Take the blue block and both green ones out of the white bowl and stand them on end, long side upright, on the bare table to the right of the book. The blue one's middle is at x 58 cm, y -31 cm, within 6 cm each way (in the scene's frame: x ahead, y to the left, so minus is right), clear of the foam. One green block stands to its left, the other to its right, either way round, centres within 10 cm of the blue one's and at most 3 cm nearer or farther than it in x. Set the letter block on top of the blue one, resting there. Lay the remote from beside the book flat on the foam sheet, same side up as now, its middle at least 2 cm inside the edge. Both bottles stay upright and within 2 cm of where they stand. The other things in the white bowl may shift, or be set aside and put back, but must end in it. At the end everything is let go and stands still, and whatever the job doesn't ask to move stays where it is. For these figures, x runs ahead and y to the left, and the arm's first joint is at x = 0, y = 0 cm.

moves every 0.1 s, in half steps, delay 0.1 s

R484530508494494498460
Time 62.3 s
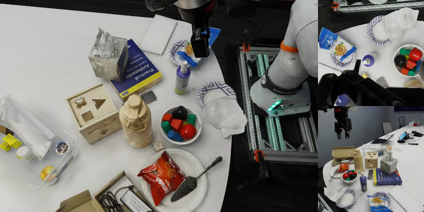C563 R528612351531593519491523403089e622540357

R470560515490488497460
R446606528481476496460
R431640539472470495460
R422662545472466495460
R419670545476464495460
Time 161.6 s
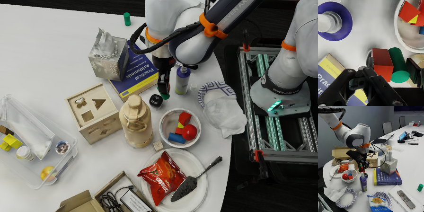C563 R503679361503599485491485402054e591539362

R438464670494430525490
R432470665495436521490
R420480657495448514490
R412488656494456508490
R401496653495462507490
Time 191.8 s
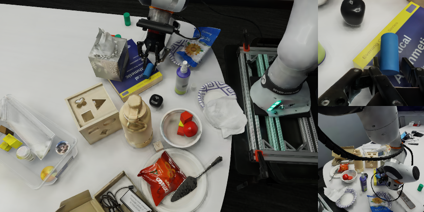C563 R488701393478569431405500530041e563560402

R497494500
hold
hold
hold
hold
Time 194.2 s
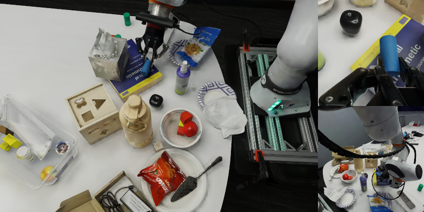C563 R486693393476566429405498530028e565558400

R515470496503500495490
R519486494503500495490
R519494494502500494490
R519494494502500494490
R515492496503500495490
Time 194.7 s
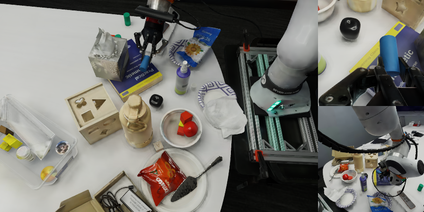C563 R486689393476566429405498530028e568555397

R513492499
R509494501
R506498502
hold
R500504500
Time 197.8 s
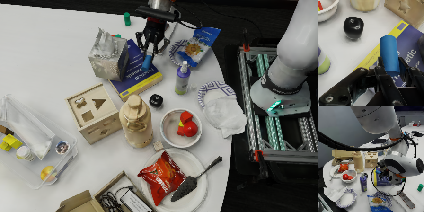C563 R487688395476569431404494527028e569553396

R478476563540472561490
R476468569547468572490
R480464569550466578490
R486464571554462575490
R491466572559460569490
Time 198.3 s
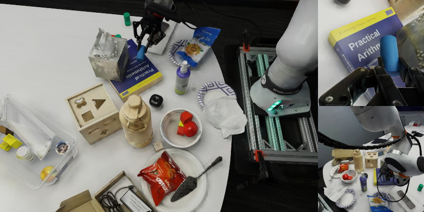C563 R480686406461573443411455503028e571552395

R491468575565456561490
R488468575568454556490
R486470571572454554490
R484472567573454552490
R480478567575454550490
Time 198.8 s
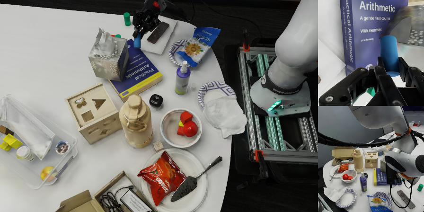C563 R475682422446575462443434451028e573550395

R480482567576452549490
R472488578578450543490
R461496590579448537490
R446508604581448528490
R434522610581448524490
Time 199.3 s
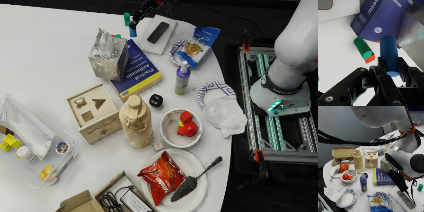C563 R469680436437574479481459411028e572552397

R435534599577452520490
R440542585573456518490
R451562566551470511490
R461576555530482506490
R472588539515492503490
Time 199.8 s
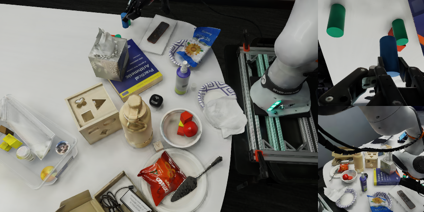C563 R460686449434574491507494400028e567560404

R482594529508498503490
R491578520506502502490
R494560515505502503490
R494540513505502503490
R493528510
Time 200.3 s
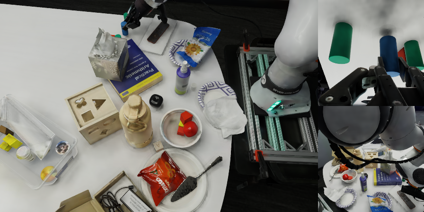C563 R458701452433574491510497401028e562570413

R495514511
R496506509
R499502509
R503500507
R503500507
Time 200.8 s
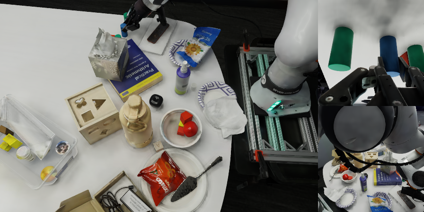C563 R457703452433573492510498400028e561573414

R502500504
hold
hold
hold
hold
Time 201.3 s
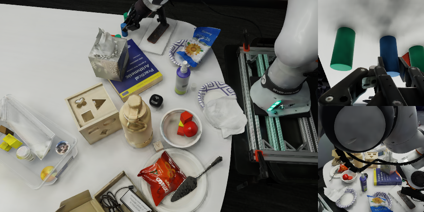C563 R458703453432573493509499400028e561573414

hold
R502502501
R502504501
R502504501500500500518
R502504501500500500518
R502504501500500500518
R500502500500500500511
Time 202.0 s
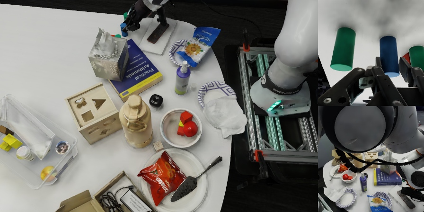C563 R458704453432573494509499400043e561572414

R513472502
R526442501
R521426495494500488500
R519420484488502479500
R510418465479502468500
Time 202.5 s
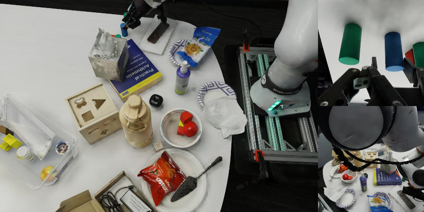C563 R458699455433574494508500400046e561571413

R510430455478502465500
R496442443477504457495
R493456441480508452495
R476462437480512442500
R475468448484512447500
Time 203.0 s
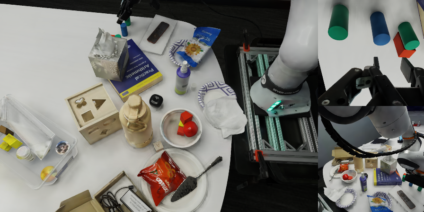C563 R453689450449585486505487401040e558564401

R468480452491520437500
R467494457496526426500
R475530470503526431500
R478560482507522441500
R491576499508516461500
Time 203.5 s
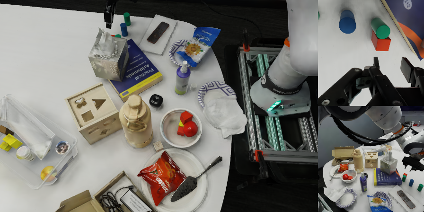C563 R445686438481597484490482402040e548568391

R505574511507512473500
R513548519506508482500
R517520522503506485500
R516500519504506488500
R516492512503506490500
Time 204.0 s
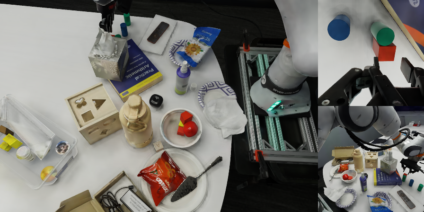C563 R443697437489598486485484402040e540577391

R519492508503506490500
R520494507503504490500
R518496506503504490500
R512496504502502494500
R507496500
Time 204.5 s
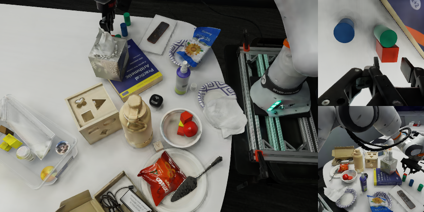C563 R445696439493599487482486403040e540577391

R504498498
R502498497
hold
hold
hold
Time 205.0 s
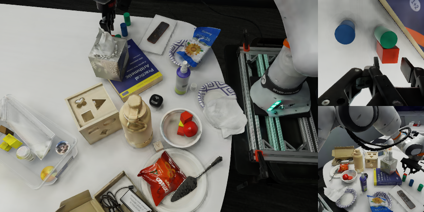C563 R445696439494599487482487403040e540577391

hold
hold
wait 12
R499504492
R500506483
R498506486
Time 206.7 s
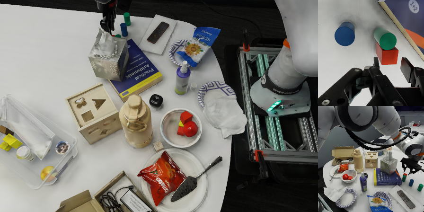C563 R446696438494599487482486403040e540576390

R495504494
R492516497
R493530500
R491538499
R488544499
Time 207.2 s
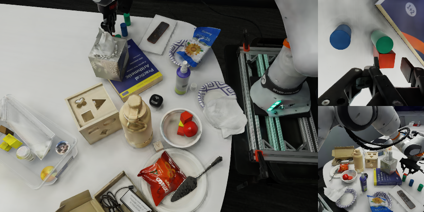C563 R447697436495599487483486403040e540576390

R486542500
R484538501
R483530503
R482522504
R482518504
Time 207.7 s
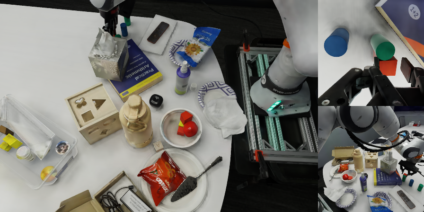C563 R447702436495599487483486402040e539578390

R482514504
R482514504500502503460
R482514504500502503460
R484514506500502503462
R485512504500502503471
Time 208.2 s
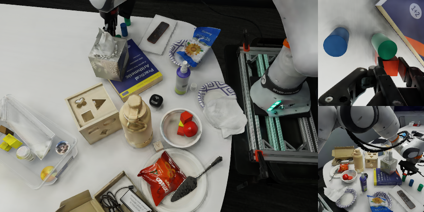C563 R447702436495599488483487402029e539578390

R488512504499502502472
R492512501499502502472
R496512502
R500512500
R501512498
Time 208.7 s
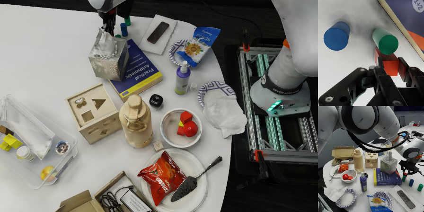C563 R445702436494599488483487402029e539579390

R503512500
R502494501
R499478504
R500460507
R500442507
R503412507
R508388503
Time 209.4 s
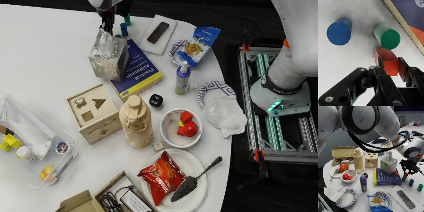C563 R443701438492599489482487402029e539579391

R514400500
R521420498
R526448499499500494490
R527466497500498493490
R528474495500498493490
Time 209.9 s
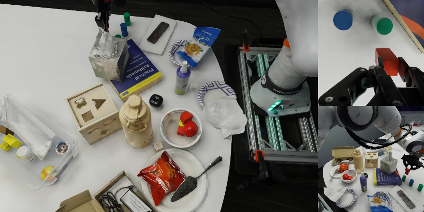C563 R441691438490599488482486403029e541576390

R527474497500498493490
R524474497500500493490
R518476498
R514484498
R508494496
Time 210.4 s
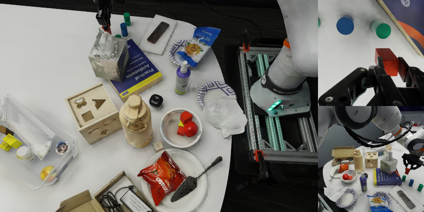C563 R444687438494599487482486403029e542574390

R505502496
R502506497
R500506497
R496504499
R494500501
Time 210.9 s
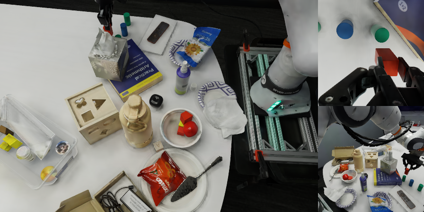C563 R445687438495599487482486403029e543573390

R493500503
R495500504
R495500504
R495500504
R495500504
R496500502
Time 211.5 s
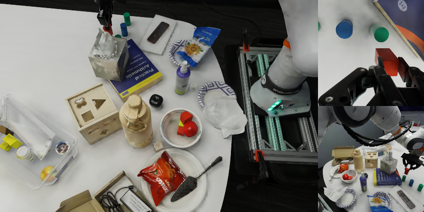C563 R445687438495599487482486403029e543573390

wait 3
R514478488
R529454474
R558414450
R583380429
R604358412499500502490
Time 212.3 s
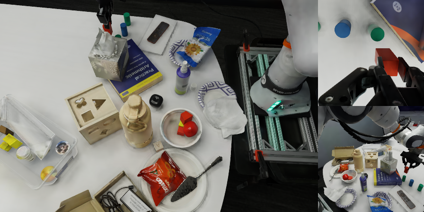C563 R446681435494599488482487403029e546568387

R619348401
R630358386
R636370374
R635400355498502496490
R631422343
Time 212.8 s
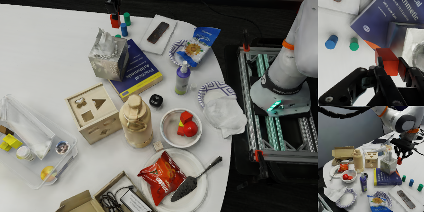C563 R461656419492599488482487403029e567548377

R624456328497502493490
R616482320499500492490
R606508320499500492490
R593526324501500491490
R584538329502502494490
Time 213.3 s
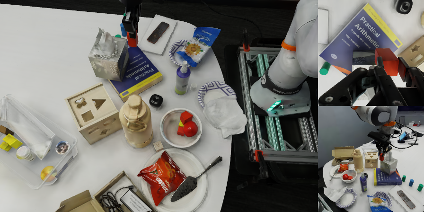C563 R481650383497599487480486403029e590539366

R578544335503502495490
R579550340503502495490
R578552342502502494490
R582558347500504493490
R582564350500504490490
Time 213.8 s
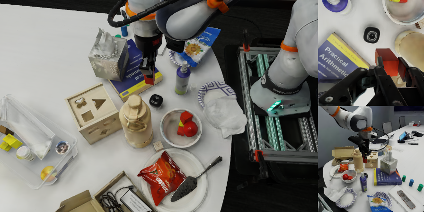C563 R495660352503599489479490403029e598538361

R586574358496504488490
R587580363498504486490
R573592390496504488490
R557604413497504490490
R535608444495504494490
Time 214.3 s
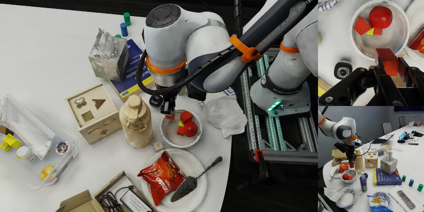C563 R511674329510599491478493403029e596538357

R519610462496504495490
R510604473495504497490
R506598475495504497490
R505584476495504497490
R505574476495504497490
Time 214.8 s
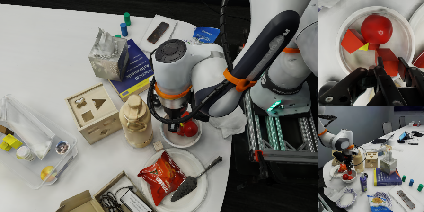C563 R514692326511599491478493403029e584541355

R503558478495504497490
R501546478496504499490
R500500500500500500490
R500500500
R502490504
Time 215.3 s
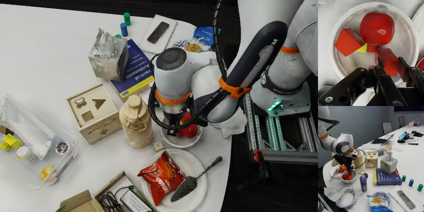C563 R514695325510599490478493403029e579542355

R503490502
R503490502
R503490502
R503490502
R504488488
R504486473
